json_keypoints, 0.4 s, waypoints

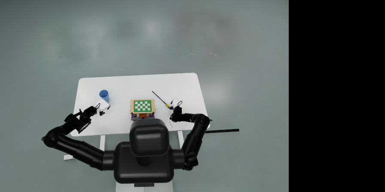R 488 -235 28, 38 57 -73, 83 -56 0, 38, tips -45 118 186, -46 175 203, -49 123 148, -68 130 138, -88 137 128. L 382 292 169, -10 -14 -99, 83 -56 0, 31, tips 36 110 189, 39 177 200, 43 125 148, 65 130 140, 85 134 133. Camera -90 -7 1309, 47 0 -88, -1 -100 0
{"right": {"points": [442.0, -303.4, 115.1, 463.9, -218.9, 28.0, 511.7, -250.9, 27.9], "thumb": [-44.8, 117.6, 185.7], "index": [-46.4, 175.4, 203.1], "middle": [-49.2, 123.4, 148.5], "ring": [-68.3, 130.0, 137.7], "little": [-87.5, 136.8, 127.8]}, "left": {"points": [393.3, 308.8, 286.9, 402.5, 277.7, 168.6, 360.8, 306.2, 168.7], "thumb": [36.0, 110.0, 189.2], "index": [38.9, 177.2, 200.5], "middle": [43.3, 125.0, 147.7], "ring": [64.6, 130.2, 140.5], "little": [85.4, 134.2, 133.0]}}

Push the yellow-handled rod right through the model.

{"right": {"points": [450.1, -289.7, 96.0, 472.5, -205.6, 9.0, 517.8, -235.4, 8.7], "thumb": [-44.8, 117.5, 185.7]}, "left": {"points": [393.3, 308.6, 286.8, 402.0, 277.7, 168.6, 361.2, 305.6, 168.6], "thumb": [36.1, 110.3, 189.1], "index": [38.8, 178.0, 200.5]}}
